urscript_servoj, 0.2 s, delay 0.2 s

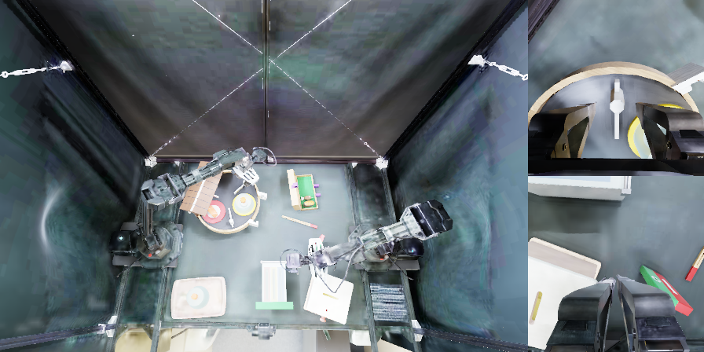R joints 19 -13 26 -5 70 17, -87 -173 177, 4 11 -99, 100 6 5, 0. L joints 37 24 -10 -1 77 -9, 266 98 133, -2 1 -100, -71 -70 1, 43. Camera -221 -1 1245, 42 1 -91, 1 -100 0
servoj([0.3300, -0.2202, 0.4484, -0.0821, 1.2282, 0.2970]) # right
rq_move(255) # right
servoj([0.6411, 0.4109, -0.1774, -0.0104, 1.3458, -0.1589]) # left
rq_move(78) # left

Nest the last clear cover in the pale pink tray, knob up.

servoj([0.0467, -0.2726, 0.4953, -0.0109, 1.1765, -0.1059]) # right
servoj([0.6079, 0.2349, -0.0898, -0.0621, 1.3054, 0.0573]) # left
rq_move(75) # left
